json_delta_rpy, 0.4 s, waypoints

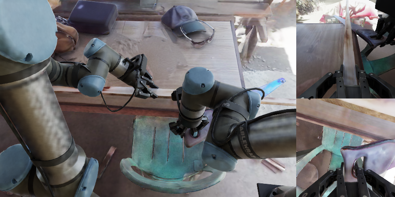R 231 -73 24, 0 0 -100, 31 -95 0, 35. L 396 63 50, 0 -67 -74, -100 0 0, 40. Camera -117 -12 750, 56 12 -82, 12 -99 -6

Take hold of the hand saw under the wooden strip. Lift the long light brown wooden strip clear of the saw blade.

{"right": {"position": {"x": -13.7, "y": 15.3, "z": -0.8}, "rotation": {"roll": 0.0, "pitch": 0.0, "yaw": -14.0}, "grip": 0.00}, "left": {"rotation": {"roll": -0.1, "pitch": 0.0, "yaw": 0.0}, "grip": 0.00}}
